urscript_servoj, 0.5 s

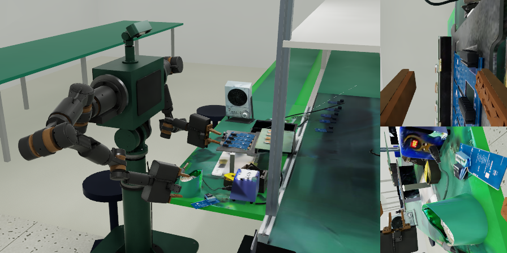R joints -18 18 129 132 99 30 -145, 348 -291 108, 51 76 -41, -23 -34 -91, 72. L joints 80 78 -10 -117 66 69 16, 356 123 144, 96 -28 -9, -10 -2 -99, 35. Camera 867 -1612 857, -33 88 -34, 94 35 0
servoj([-0.3204, 0.3154, 2.2464, 2.3112, 1.7261, 0.5282, -2.5278]) # right
rq_move(0) # right
servoj([1.4047, 1.3585, -0.1701, -2.0333, 1.1584, 1.2107, 0.2839]) # left
rq_move(131) # left

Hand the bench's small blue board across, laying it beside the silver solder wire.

servoj([1.3841, 1.3643, -0.1690, -2.0819, 1.1930, 1.2157, 0.3239]) # left
rq_move(1) # left
